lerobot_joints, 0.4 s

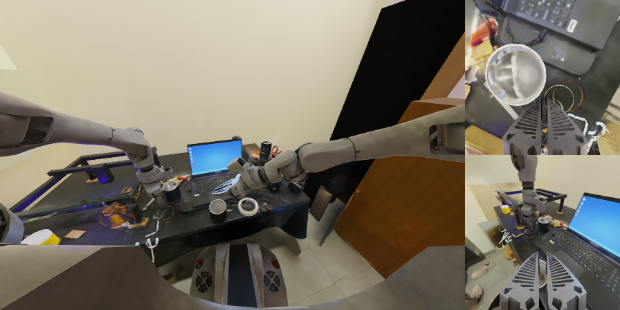R joints 11 -55 -121 -128 80 -16 -6, 197 98 168, 28 73 -62, 94 -35 0, 18. L joints -21 55 136 -86 -57 48 -37, 242 404 26, 0 0 -100, -78 -62 0, 12. Base. Camera -236 26 613, 86 0 -51, 0 -100 0
{"right_j1.pos": 11.1, "right_j2.pos": -54.6, "right_j3.pos": -120.6, "right_j4.pos": -128.0, "right_j5.pos": 79.5, "right_j6.pos": -15.7, "right_j7.pos": -5.7, "right_grip.pos": 15, "left_j1.pos": -20.6, "left_j2.pos": 55.5, "left_j3.pos": 136.4, "left_j4.pos": -85.5, "left_j5.pos": -57.3, "left_j6.pos": 47.5, "left_j7.pos": -36.9, "left_grip.pos": 10, "forward.pos": 0.0, "left.pos": 0.0, "turn_left.pos": 0.0}

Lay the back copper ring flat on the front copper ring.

{"right_j1.pos": 11.1, "right_j2.pos": -54.6, "right_j3.pos": -120.6, "right_j4.pos": -128.0, "right_j5.pos": 79.5, "right_j6.pos": -15.7, "right_j7.pos": -5.7, "right_grip.pos": 15, "left_j1.pos": -19.2, "left_j2.pos": 55.5, "left_j3.pos": 135.8, "left_j4.pos": -84.9, "left_j5.pos": -58.3, "left_j6.pos": 48.0, "left_j7.pos": -35.4, "left_grip.pos": 11, "forward.pos": 0.0, "left.pos": 0.0, "turn_left.pos": 0.0}
